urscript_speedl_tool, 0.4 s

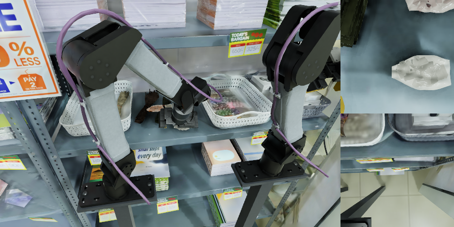R 462 293 536, -7 88 47, 99 1 14, 93. L 26 472 588, -7 81 58, 100 4 5, 83. Camera 521, 0 59 81, 100 0 0

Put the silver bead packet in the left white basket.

speedl(in_tool([0.000, 0.000, 0.000, 0.00, 0.00, 0.00]), a=5) # right
rq_move(0) # right
speedl(in_tool([0.000, 0.017, 0.015, -0.01, -0.02, 0.01]), a=5) # left
rq_move(27) # left
